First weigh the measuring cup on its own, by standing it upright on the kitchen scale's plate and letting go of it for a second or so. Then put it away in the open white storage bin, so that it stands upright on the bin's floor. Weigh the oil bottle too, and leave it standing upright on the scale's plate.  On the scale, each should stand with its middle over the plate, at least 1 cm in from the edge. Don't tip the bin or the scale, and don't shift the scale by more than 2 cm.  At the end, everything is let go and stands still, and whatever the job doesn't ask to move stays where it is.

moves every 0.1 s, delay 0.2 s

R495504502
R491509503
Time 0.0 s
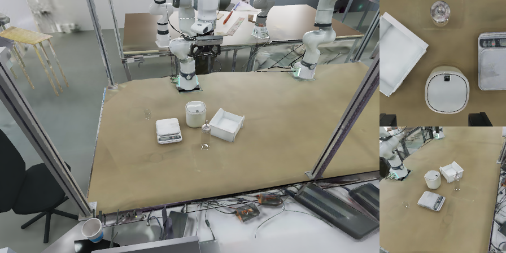C543 R519648525500600501402501483064e497595641

R478519507
R469527511
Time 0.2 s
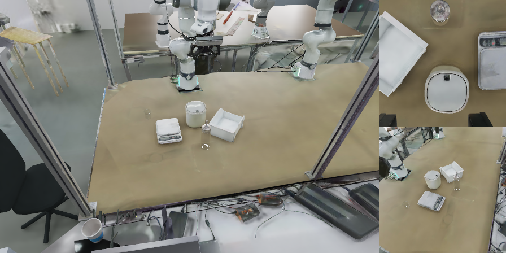C543 R517650525500600501401501483064e497595642

R459536515
R456541516
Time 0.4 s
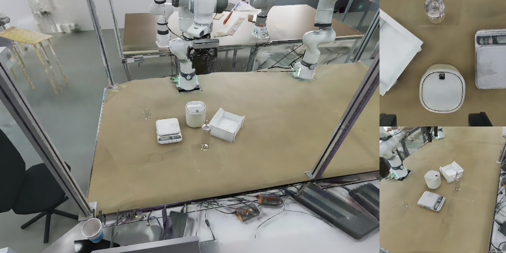C543 R511655527500600501401501483064e496595645

R454543516
R455542516
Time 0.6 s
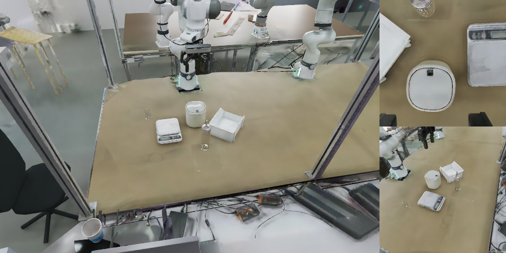C543 R502664531500600501401501483064e494594650

R455541516
R455542516
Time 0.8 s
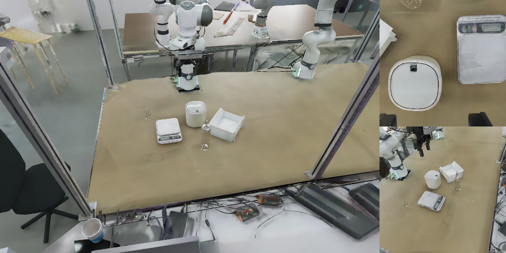C543 R492673534501600501401501483064e492594653

R455542515
R456542515
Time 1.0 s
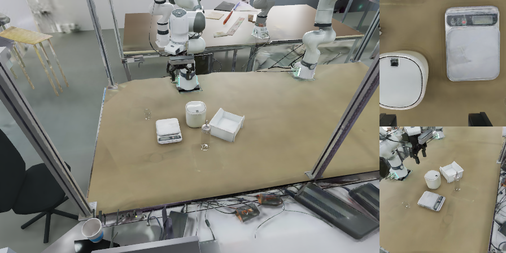C543 R482682537501600501401501483064e491594656

R456542515
R456542515
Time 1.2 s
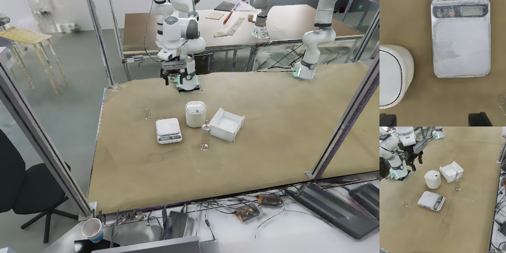C543 R473691540501600501401501483064e490595657

R455543514
R456544514
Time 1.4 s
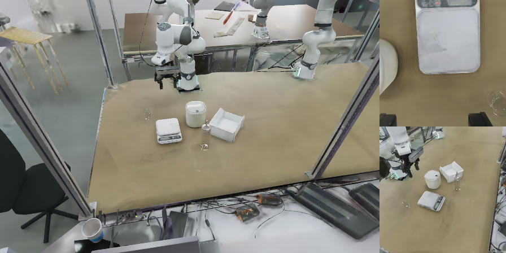C543 R463700544501600501401501483064e489595656

R457544514
R457544513
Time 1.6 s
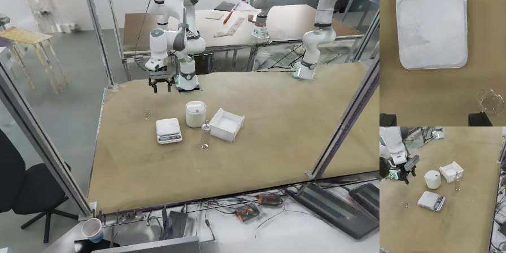C543 R452711548501600501401501483064e488595652

R457545513
R458546512
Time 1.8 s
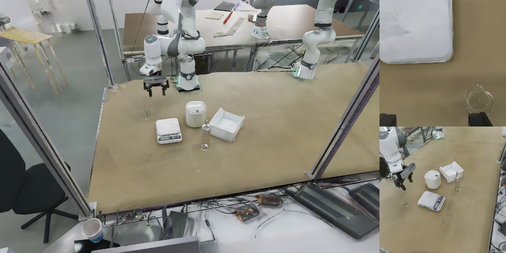C543 R445718550500600501401501483064e487595649

R466543510
R473538507
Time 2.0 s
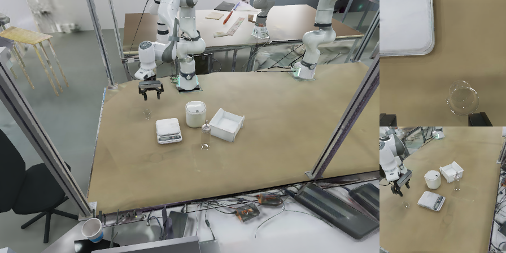C543 R434730554500600501401500483064e485596640

R488527502
R495518500
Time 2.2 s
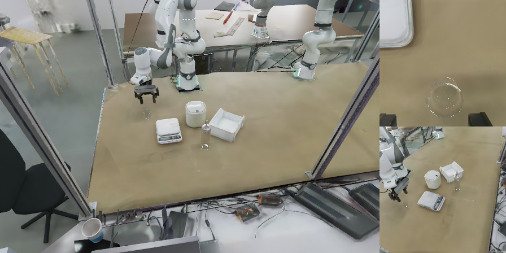C543 R430736555500600501401501483064e484597635

R501506498
hold
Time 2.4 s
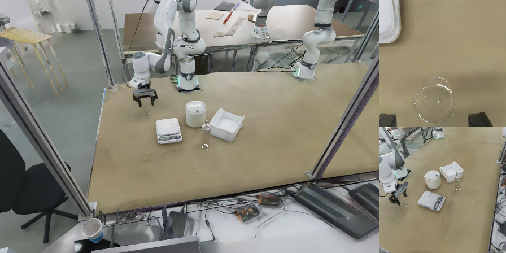C543 R429741556500600501402500483064e483598631

hold
hold
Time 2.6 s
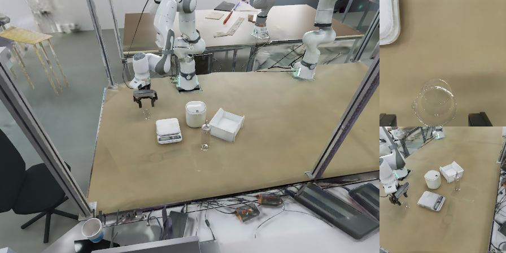C543 R429741555500600501402501483064e483598631

R500507500
R500514501
R499526501
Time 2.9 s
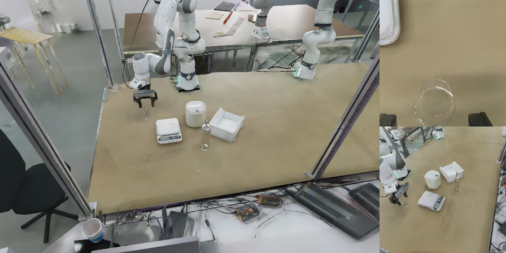C543 R429741555501600501402501483064e483599630

R499532499
R499528499
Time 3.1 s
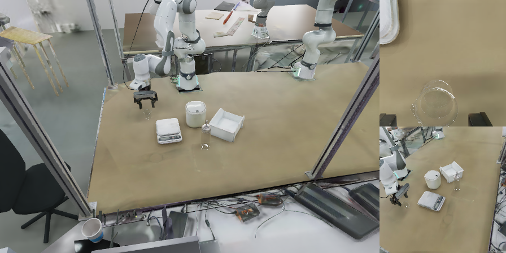C543 R429746556501600501402501483064e483600626

R499520499
R499507499499500499460
